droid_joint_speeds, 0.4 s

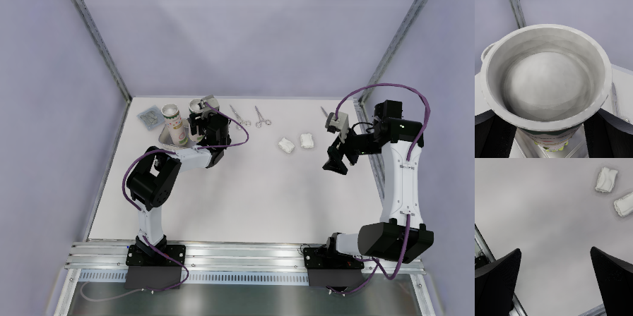R joints -12 77 90 -86 -44 -68, 254 -260 278, 34 64 -69, 89 -45 2, 80. L joints -34 111 66 43 -68 4, 475 185 201, 82 57 -2, 57 -82 -11, 64. Camera -171 16 963, 52 1 -86, 1 -100 -1

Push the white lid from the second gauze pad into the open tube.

[0.00, 0.00, 0.00, 0.00, 0.00, 0.00, 0.05, 0.06, 0.25, 0.03, 0.29, -0.02, 0.01, 0.40]
